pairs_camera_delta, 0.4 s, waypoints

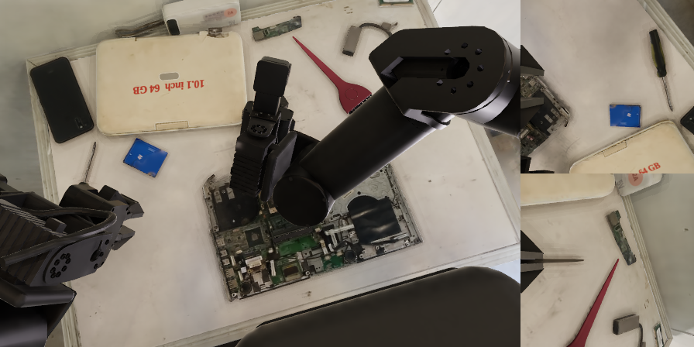R 28 -130 791, 18 -52 83, 97 23 -7, 4. L -177 62 571, 14 3 99, 42 -91 -3, 22. Camera 755, 0 -27 -96

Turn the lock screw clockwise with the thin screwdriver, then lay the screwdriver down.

R: position x=+0 y=+3 z=+5 rotation rx=-0.2 ry=+0.1 rz=-0.1 grip=-4 | L: position x=+0 y=+0 z=+0 rotation rx=+0.0 ry=+0.0 rz=+0.0 grip=+1
